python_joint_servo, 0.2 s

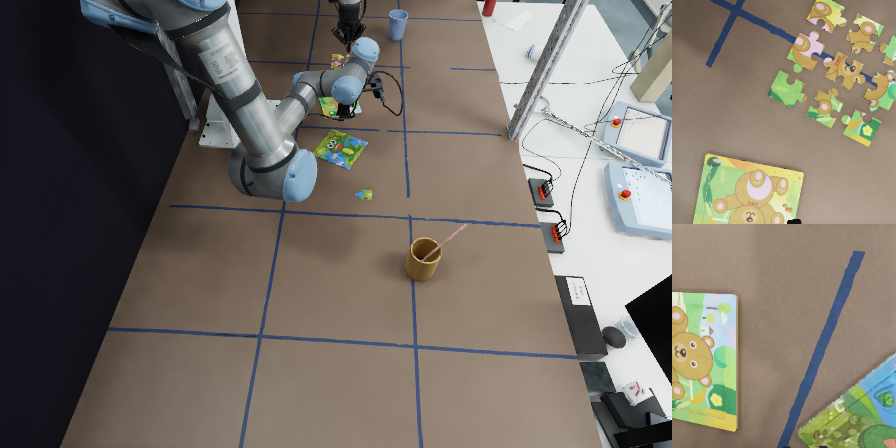R joints 29 -49 88 -81 126 52, 361 -27 78, -25 18 -95, 30 -92 -25, 21. L joints -35 -113 -119 -79 -113 179, 376 228 179, 0 0 -100, 90 44 0, 0. Camera 408 -1134 1004, -3 57 -82, 100 5 0
right.servo_j([0.507, -0.853, 1.535, -1.419, 2.198, 0.915])
right.gripper.move(0.021)
left.servo_j([-0.611, -1.968, -2.077, -1.384, -1.981, 3.118])
left.gripper.move(0.000)

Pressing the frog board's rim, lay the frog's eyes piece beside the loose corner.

right.servo_j([0.457, -0.985, 1.757, -1.548, 2.024, 0.532])
